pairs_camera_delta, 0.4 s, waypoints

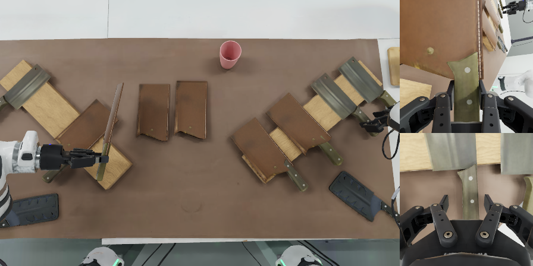R 626 -48 807, -8 3 100, 82 -56 8, 64. L -305 79 695, 87 7 48, 46 18 -87, 35. Camera 860, 0 -12 -99

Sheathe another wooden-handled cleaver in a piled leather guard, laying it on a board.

R: position x=+1 y=-7 z=+18 rotation rx=+1.2 ry=+0.0 rz=-1.3 grip=-1 | L: position x=-52 y=+42 z=-10 rotation rx=-1.4 ry=-0.1 rz=+7.9 grip=-34
